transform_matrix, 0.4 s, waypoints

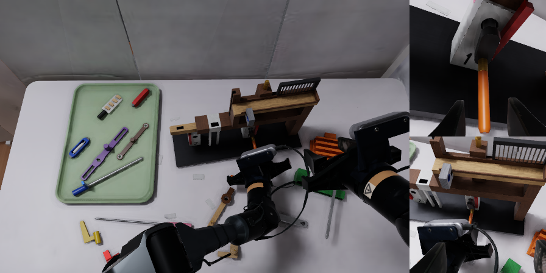R 280 -205 329, 71 24 -66, 31 -95 -1, 62. L 383 -131 51, 88 -9 -46, 13 -89 43, 30. Camera 67 12 864, 41 -1 -91, -1 -100 0
right matrix: 0.636 0.307 0.708 0.280 0.194 -0.952 0.238 -0.205 0.747 -0.014 -0.665 0.329; gripper: 0.062
left matrix: 0.454 0.134 0.881 0.383 0.441 -0.893 -0.092 -0.131 0.774 0.430 -0.465 0.051; gripper: 0.030

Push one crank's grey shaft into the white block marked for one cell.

right matrix: 0.634 0.307 0.709 0.280 0.195 -0.952 0.238 -0.205 0.748 -0.013 -0.664 0.329; gripper: 0.063
left matrix: 0.455 0.132 0.881 0.382 0.441 -0.892 -0.094 -0.133 0.773 0.432 -0.464 0.052; gripper: 0.021
